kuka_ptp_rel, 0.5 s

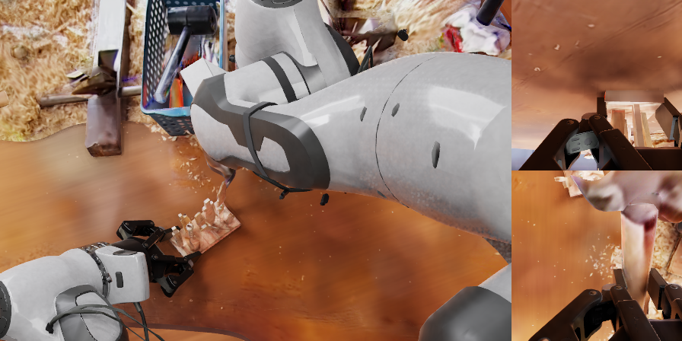R joints 19 3 -1 -135 0 141 87, 496 -82 156, 5 2 -100, 95 32 5, 28. L joints -116 -58 123 -168 0 214 83, 376 68 16, 38 -59 -71, 84 55 -1, 53. Camera 66 -15 958, 42 -5 -91, -12 -99 0

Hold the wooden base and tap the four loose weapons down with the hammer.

R: PTP_REL {A1 -0.89, A2 -3.09, A3 -2.52, A4 -5.02, A5 -0.72, A6 1.35, A7 -2.83}
R: GRIP(0.2)
L: GRIP(13.2)
